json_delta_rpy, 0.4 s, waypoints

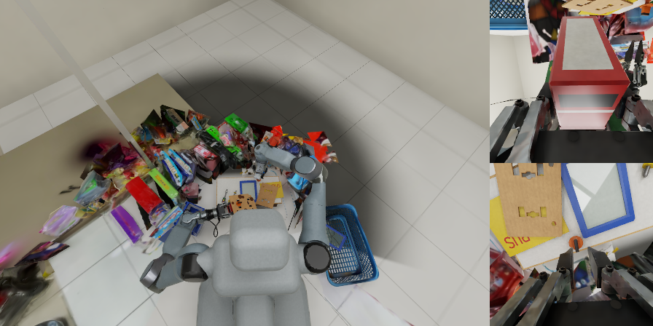R 562 -70 235, -1 4 -100, 27 96 4, 20. L 348 74 272, 27 -96 -9, 96 27 0, 50. Camera -85 35 1647, 47 -1 -88, -3 -100 -1

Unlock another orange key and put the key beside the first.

{"right": {"position": {"x": -94.6, "y": 54.7, "z": 117.0}, "rotation": {"roll": 9.2, "pitch": 9.3, "yaw": -22.8}}, "left": {"grip": 0.09}}
